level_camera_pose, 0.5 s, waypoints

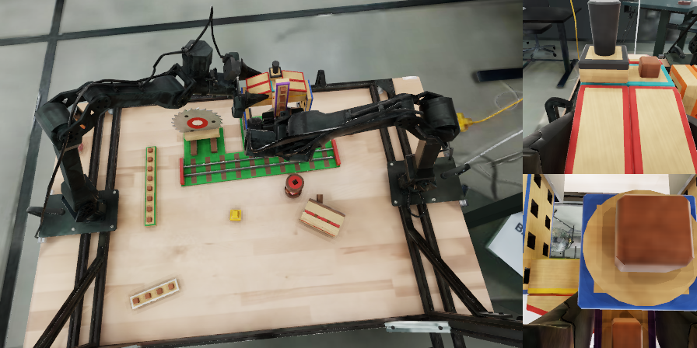R 37 700 451, -11 50 86, -99 0 -13, 31. L -8 688 519, 96 25 12, 12 0 -99, 63. Camera 890, -2 93 36, 100 2 0
R509675363489550586401500487031 L498672380596525512512500401063

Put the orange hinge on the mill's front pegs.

R509675364489549586401500488000 L498673378596525510510499401023
